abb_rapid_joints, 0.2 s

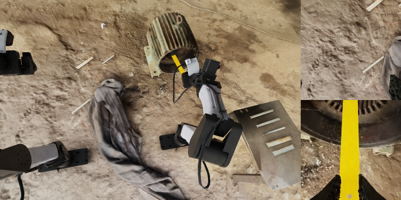R joints -26 64 35 -18 -22 -31, 302 -344 131, 73 5 -69, 18 -98 12, 22. L joints 12 77 99 -85 6 11, 272 307 320, 46 0 -89, -1 -100 -1, 94. Camera -103 -22 778, 40 -16 -90, -18 -98 10
T_ROB_R: MoveAbsJ [-26.0,64.3,35.2,-18.3,-21.6,-31.2], vmax, fine, tool0;
T_ROB_R: g_MoveTo 22.0;
T_ROB_L: MoveAbsJ [12.0,77.0,99.3,-85.0,5.7,10.8], vmax, fine, tool0;
T_ROB_L: g_MoveTo 94.0;

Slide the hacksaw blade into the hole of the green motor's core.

T_ROB_R: MoveAbsJ [-22.3,69.2,32.3,-3.1,-17.2,-22.6], vmax, fine, tool0;
T_ROB_R: g_MoveTo 0.0;
